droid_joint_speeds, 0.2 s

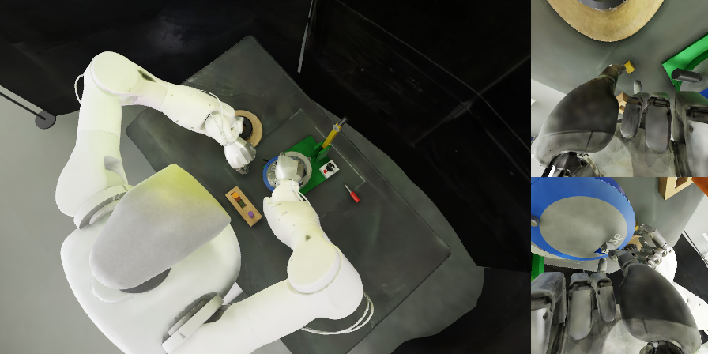R joints 121 -12 -58 107 -49 -38 -20, 423 42 131, 5 36 -93, -98 -16 -11, 12, tips -45 -86 194, -42 -103 194, -27 -77 97, -7 -79 92, 11 -87 82. L joints 105 -49 -45 100 -148 -25 28, 356 154 54, 26 -1 -97, -9 -100 -1, 31, tips -49 73 196, -49 113 195, -27 78 99, -5 79 94, 13 85 84. Camera 222 -158 1119, 14 19 -97, 75 -66 -2

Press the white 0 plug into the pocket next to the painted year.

[0.05, 0.11, -0.17, -0.05, -0.38, -0.19, 0.10, 0.96, 0.006, -0.011, -0.007, 0.005, 0.014, -0.007, 0.000, 0.000, 0.000, 0.000, 0.000, 0.000, 0.000, 0.000, 0.000, 0.00, 0.00, 0.00, 0.00, 0.00, 0.00, 0.00, 0.66, 0.000, 0.000, 0.000, 0.000, 0.000, 0.000, 0.000, 0.000, 0.000, 0.000, 0.000, 0.000, 0.000, 0.000, 0.000]
